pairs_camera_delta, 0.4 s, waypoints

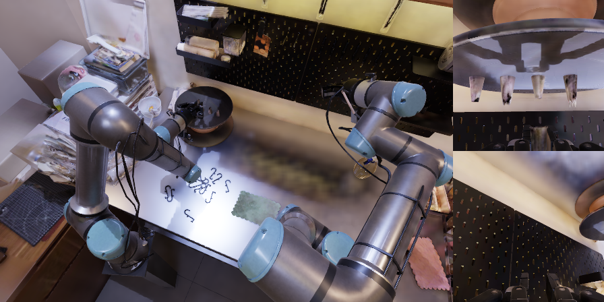R 341 -216 849, -25 -33 91, -95 25 -17, 22. L -129 -216 1154, 40 -56 72, -91 -35 24, 18. Camera 1038, 0 -56 -83

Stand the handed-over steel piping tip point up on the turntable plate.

R: position x=+0 y=+0 z=+0 rotation rx=+0.0 ry=-0.2 rz=-0.2 grip=+1 | L: position x=-26 y=+6 z=+5 rotation rx=-0.1 ry=-1.5 rz=-2.1 grip=-18
